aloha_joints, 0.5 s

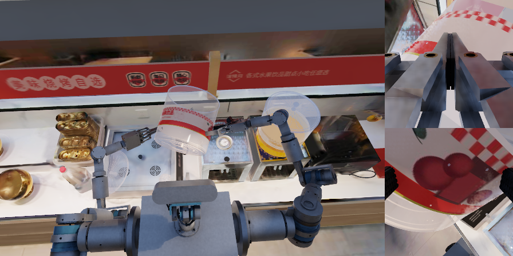R joints 153 -53 -122 -80 101 82 -4, 515 -129 591, 20 83 -52, 66 -51 -55, 93. L joints -103 -97 86 -101 -59 71 -46, 606 135 508, 53 -83 -19, 33 -1 94, 0. Camera -159 -5 1613, 56 -3 -82, -6 -100 0
[-1.794, -1.700, 1.502, -1.770, -1.036, 1.232, -0.798, 0.00, 2.677, -0.930, -2.135, -1.390, 1.762, 1.432, -0.064, 1.00]

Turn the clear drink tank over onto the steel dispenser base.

[-1.783, -1.696, 1.603, -1.785, -0.996, 1.159, -0.840, 0.00, 2.676, -0.924, -2.065, -1.398, 1.697, 1.529, -0.220, 1.00]
